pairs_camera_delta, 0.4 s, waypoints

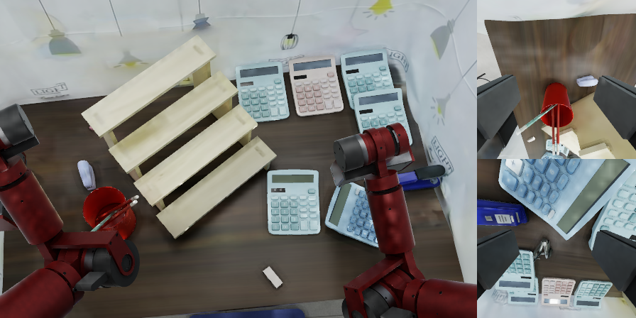R 273 38 1187, -2 26 96, -97 22 -8, 78. L -429 85 1048, -1 36 93, -8 -93 36, 78. Camera 1222, 0 -36 -93

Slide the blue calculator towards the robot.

R: position x=-21 y=+1 z=+12 rotation rx=+0.5 ry=-3.1 rz=-8.3 grip=-1
